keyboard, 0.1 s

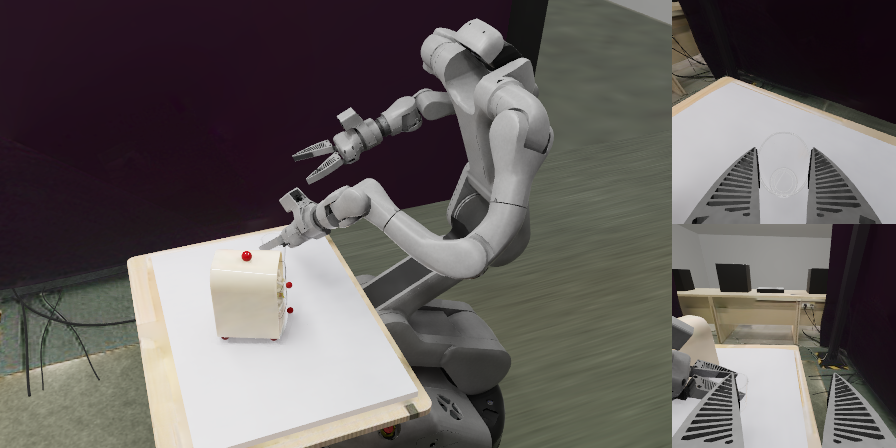R -93 892 1582, -88 37 -30, -33 -2 94, 119. L -172 1034 1422, -57 67 48, 65 0 76, 68. Camera 1123, 0 56 83, 100 0 0

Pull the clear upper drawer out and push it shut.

L> z2
